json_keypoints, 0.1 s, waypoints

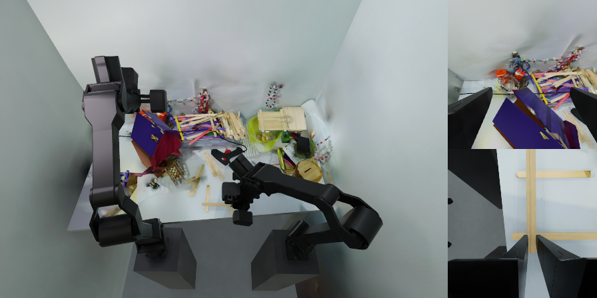R 144 -20 41, -1 38 -92, 100 0 -1, 7. L 351 270 339, 75 -2 -66, -1 -100 2, 86. Camera -178 23 863, 56 -1 -83, 1 -100 2
{"right": {"points": [144.8, -66.5, 152.1, 130.5, -20.5, 41.4, 157.6, -20.5, 41.2]}, "left": {"points": [260.7, 272.5, 418.1, 350.3, 216.8, 340.1, 351.3, 322.7, 337.7]}}

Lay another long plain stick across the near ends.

{"right": {"points": [144.7, -66.3, 133.3, 133.0, -20.5, 22.5, 154.7, -20.6, 22.3]}, "left": {"points": [260.4, 272.1, 418.2, 350.0, 216.9, 339.9, 350.9, 322.9, 338.0]}}
